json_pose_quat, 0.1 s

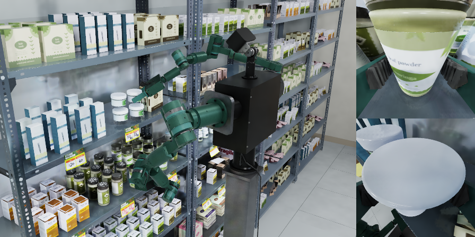R 519 114 498, 64 56 -53, 66 -75 0, 75. L 513 142 45, 96 -11 -24, -12 -99 0, 67. Camera -710 1447 1041, 55 -76 -34, -81 -58 0
{"right": {"position": [0.519, 0.114, 0.498], "rotation": [0.173, -0.818, -0.306, -0.455], "gripper": 0.075}, "left": {"position": [0.513, 0.142, 0.045], "rotation": [0.038, 0.787, -0.045, 0.615], "gripper": 0.067}}

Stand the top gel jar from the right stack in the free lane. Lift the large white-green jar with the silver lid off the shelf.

{"right": {"position": [0.519, 0.114, 0.503], "rotation": [0.172, -0.817, -0.308, -0.457], "gripper": 0.058}, "left": {"position": [0.512, 0.141, 0.052], "gripper": 0.053}}
